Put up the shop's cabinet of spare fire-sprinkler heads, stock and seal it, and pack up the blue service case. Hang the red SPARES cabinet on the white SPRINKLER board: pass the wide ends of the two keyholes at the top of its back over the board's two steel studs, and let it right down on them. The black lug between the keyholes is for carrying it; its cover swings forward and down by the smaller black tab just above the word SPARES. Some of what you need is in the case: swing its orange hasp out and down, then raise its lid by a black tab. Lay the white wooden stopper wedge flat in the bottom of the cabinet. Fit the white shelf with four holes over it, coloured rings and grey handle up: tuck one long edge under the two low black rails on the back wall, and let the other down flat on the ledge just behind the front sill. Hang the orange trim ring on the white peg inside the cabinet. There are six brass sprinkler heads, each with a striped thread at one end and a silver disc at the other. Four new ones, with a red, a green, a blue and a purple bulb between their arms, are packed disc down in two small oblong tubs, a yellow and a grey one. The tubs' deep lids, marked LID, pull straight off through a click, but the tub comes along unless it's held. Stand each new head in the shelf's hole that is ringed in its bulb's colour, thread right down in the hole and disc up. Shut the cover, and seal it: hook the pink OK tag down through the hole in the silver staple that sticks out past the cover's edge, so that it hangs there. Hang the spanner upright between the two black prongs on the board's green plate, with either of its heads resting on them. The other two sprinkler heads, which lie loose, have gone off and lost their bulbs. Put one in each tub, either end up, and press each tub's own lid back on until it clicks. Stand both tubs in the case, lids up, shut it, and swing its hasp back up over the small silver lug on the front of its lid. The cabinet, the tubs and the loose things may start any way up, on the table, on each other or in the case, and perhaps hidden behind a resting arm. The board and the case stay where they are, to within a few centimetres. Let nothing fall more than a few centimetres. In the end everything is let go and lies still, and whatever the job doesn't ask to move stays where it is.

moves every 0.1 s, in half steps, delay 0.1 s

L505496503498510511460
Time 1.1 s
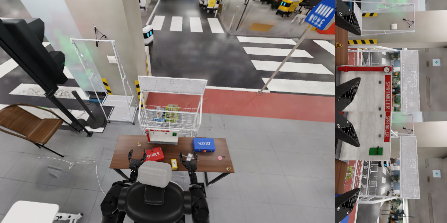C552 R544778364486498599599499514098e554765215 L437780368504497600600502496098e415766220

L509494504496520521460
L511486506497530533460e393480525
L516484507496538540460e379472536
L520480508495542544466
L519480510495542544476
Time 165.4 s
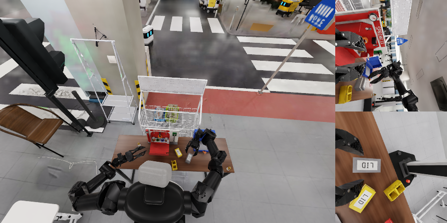C552 R557808357477587456410499544062e584732314 L455774359590492542543512410028e363743266

R501498504
hold
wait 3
R496516491
R490534482
R489538476
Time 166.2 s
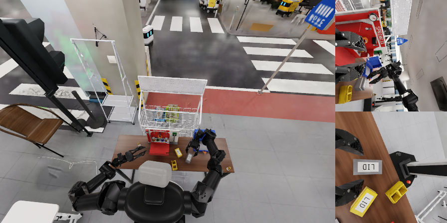C552 R557810357478587456411500545062e583732315 L455774359590492542543512410028e363743266

R491534477
R494528483e506490501
R495524485e505486503
R507510492
R504502497
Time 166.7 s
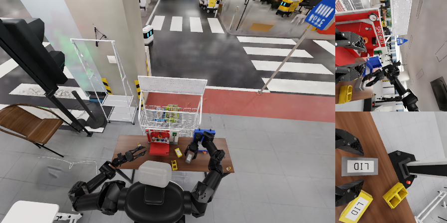C552 R555818352478587456411500545062e584732314 L455774359590492542543512410028e363743266

hold
hold
R500500500500502500460
R500500500500502500460
R500500500500500500460
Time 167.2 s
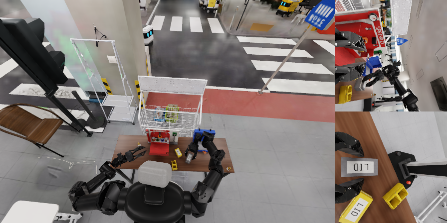C552 R555818352478587456411501546050e584732314 L455774359590492542543512410028e363743266

R500500500500500500460
R500500500500500500460
R500500500500500500460
R500476500
R500450500
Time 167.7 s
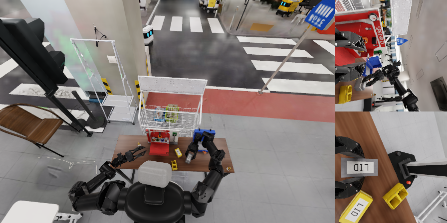C552 R555817352478587456411501546044e584732314 L455774359590492542543512410028e363743266

R498460502
R498484502
hold
hold
hold
R476474495500512502490 L506518472497504505535
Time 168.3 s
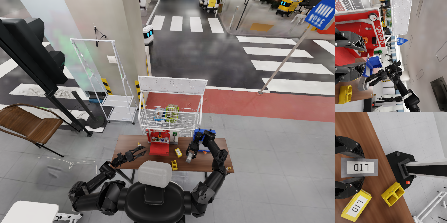C552 R555812352478587456411501546044e589728312 L455774359590492542543512410028e363743265

R451450490500524502490 L513536446496510509535
R427422485502532502490 L519556416495516513527
R412408480502538502490 L521566404493520516511
R397416477503544504490 L528582410490524520500
R390432472502548502490 L535592423488528523500
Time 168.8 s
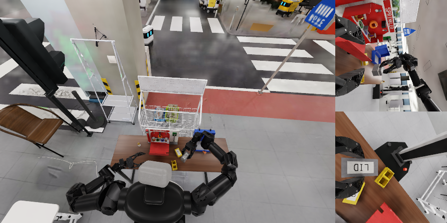C552 R540797349466587464428501570045e601720302 L459787342595504531530512405062e362741264

R383462467500550502490 L540600447487530525500
R379482468500552502490 L543604462487530525500
R380508466500552502490 L544598505491528524500
R384520465502552502490 L545594538490528522500
R392550463500546500490 L534568554493520518500
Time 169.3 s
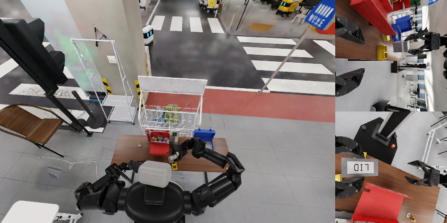C552 R511793344452587486472500596045e604718298 L470813332596528502501503400062e369751267

R399574466498542500490 L527552550497514515500
R414580471498536500490e445598522 L512528528500508508500
R422572471498532502490e444604508 L505506513
R449562480499520504490 L496500503
R474558485496506503490
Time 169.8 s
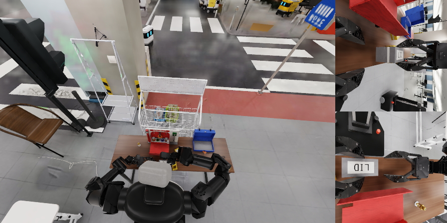C552 R490810338450587504506499600045e594734304 L474822339593536493492500400062e378760277

R496544501
R498530498
R498512500
R498504498
hold
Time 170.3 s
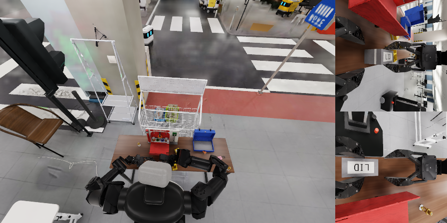C552 R489817338450586504508500600045e592739303 L474822339593536493492501400062e378760277

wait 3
L520506498
L538514496
L546514496
L538512498
L529512500
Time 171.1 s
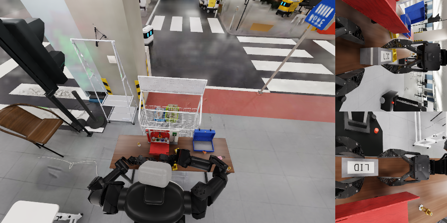C552 R489818338450586504508500600045e591739303 L480824338593536492491501400062e381762277

L526510499
L516506499
L506502501
hold
hold
